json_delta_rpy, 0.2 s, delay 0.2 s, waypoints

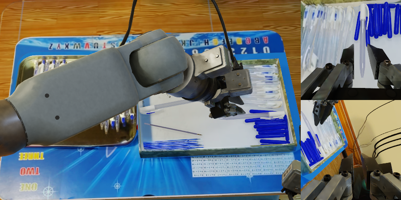R 487 -293 153, 95 10 -28, 30 -27 91, 13. L 589 -209 45, 16 -60 -78, -99 -9 -14, 20. Camera 88 -18 916, 51 0 -86, -1 -100 0

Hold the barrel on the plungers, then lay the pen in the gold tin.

{"right": {"position": {"x": 0.2, "y": 0.2, "z": 0.5}, "rotation": {"roll": 0.1, "pitch": 0.0, "yaw": 0.0}}, "left": {"position": {"x": -0.7, "y": 0.5, "z": -10.7}, "rotation": {"roll": -0.2, "pitch": 0.1, "yaw": 0.1}}}
